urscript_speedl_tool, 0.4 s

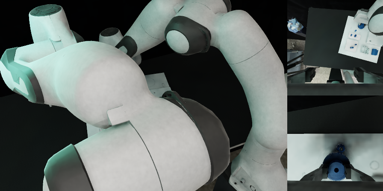R -122 923 943, 1 100 0, 98 -1 21, 31. L -220 630 598, -2 100 1, 89 1 46, 78. Camera 961, 0 72 69, 100 0 0

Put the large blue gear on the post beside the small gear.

speedl(in_tool([-0.001, -0.002, 0.011, 0.00, 0.00, 0.00]), a=5) # right
rq_move(255) # right
speedl(in_tool([0.000, 0.000, 0.000, 0.00, 0.00, 0.00]), a=5) # left
rq_move(0) # left
